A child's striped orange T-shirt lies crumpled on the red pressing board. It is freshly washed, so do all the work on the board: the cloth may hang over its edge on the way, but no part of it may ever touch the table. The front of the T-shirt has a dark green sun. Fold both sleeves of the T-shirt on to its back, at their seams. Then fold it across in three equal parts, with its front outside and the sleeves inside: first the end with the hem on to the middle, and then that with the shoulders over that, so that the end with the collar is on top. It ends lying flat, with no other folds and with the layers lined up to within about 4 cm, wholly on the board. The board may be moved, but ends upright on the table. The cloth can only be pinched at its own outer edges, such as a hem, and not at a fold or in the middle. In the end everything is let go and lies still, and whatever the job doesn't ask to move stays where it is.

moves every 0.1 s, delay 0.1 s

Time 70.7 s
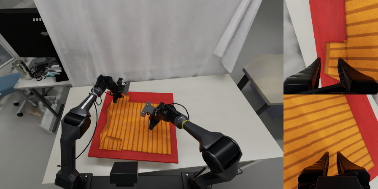C551 R508686357474587542547474584016 L463686401526590534478540411035

R497507507498502500500 L499500508
R498507506498502500500 L500500507500500502500
R499507505498502500500 L500500507
R499507505498502500500 L499500507
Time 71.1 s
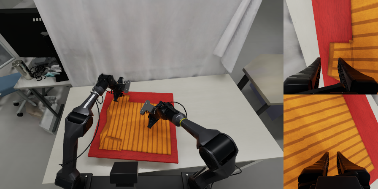C551 R507687359474587542548474584016 L463687404526591533477539411035

R499507503 L499500504
R499506502 L499499501
R500505500 L498498500
R500504500 L498497500
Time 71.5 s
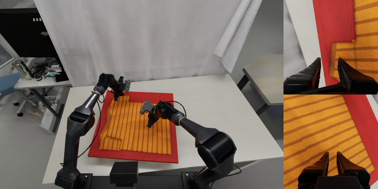C551 R507687360474587541548475584016 L463688405526591533476539411035

R500504500 L498497500
R500504500 L498497499
R500504500 L498498499
R500503500 L499498499
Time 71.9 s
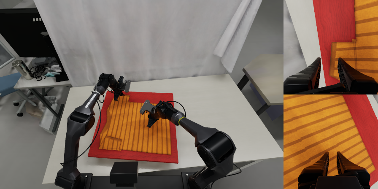C551 R507688360475588541549475584016 L463688406525591533477539411035

L500498499
L500498499
L500498499
hold
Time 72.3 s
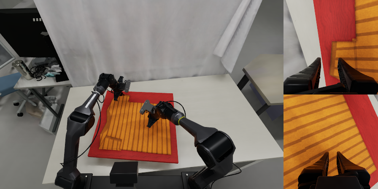C551 R507688360475588541549476583016 L463688406525591533477539411035

hold
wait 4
R500507500 L502506504
R500512500 L503511506
R500515499 L504515508
